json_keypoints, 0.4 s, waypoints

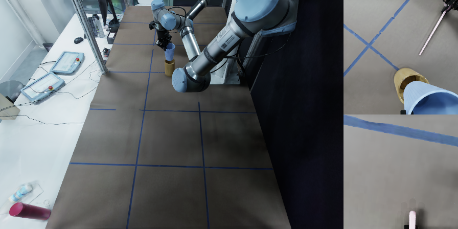R 476 -279 15, -4 22 -97, -99 -17 0, 7. L 463 25 254, -9 -8 -99, -77 -62 12, 5. Camera 393 1141 1032, 1 -57 -82, -100 -2 0
{"right": {"points": [480.7, -305.8, 131.8, 489.8, -277.0, 14.9, 463.1, -281.5, 14.8]}, "left": {"points": [474.5, 34.6, 373.4, 453.6, 17.3, 255.8, 472.8, 32.8, 252.8]}}

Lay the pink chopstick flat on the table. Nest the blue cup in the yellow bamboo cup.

{"right": {"points": [480.8, -303.9, 131.6, 486.7, -276.5, 14.5, 467.0, -279.8, 14.4]}, "left": {"points": [474.5, 35.3, 372.8, 455.5, 19.4, 255.0, 470.9, 31.9, 252.5]}}
